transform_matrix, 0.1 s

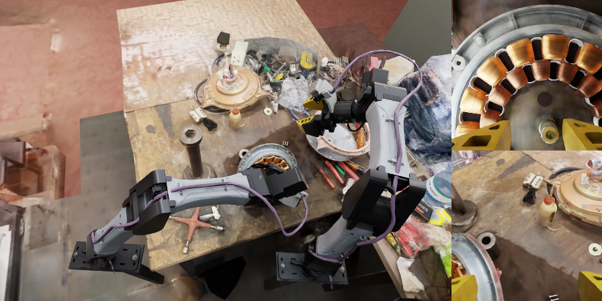R 374 -253 265, 32 78 -54, 93 -37 2, 66. L 246 -187 104, 62 -25 -74, -64 38 -67, 34. Camera -112 -40 874, 50 1 -87, 5 -100 2
right matrix: 0.185 0.930 0.319 0.374 0.508 -0.368 0.779 -0.253 0.841 0.018 -0.541 0.265; gripper: 0.066
left matrix: -0.446 -0.642 0.624 0.246 -0.891 0.380 -0.247 -0.187 -0.079 -0.666 -0.742 0.104; gripper: 0.034

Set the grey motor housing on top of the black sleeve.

right matrix: 0.185 0.930 0.319 0.374 0.509 -0.368 0.778 -0.253 0.841 0.018 -0.541 0.265
left matrix: -0.447 -0.648 0.616 0.246 -0.890 0.394 -0.231 -0.184 -0.093 -0.651 -0.753 0.094
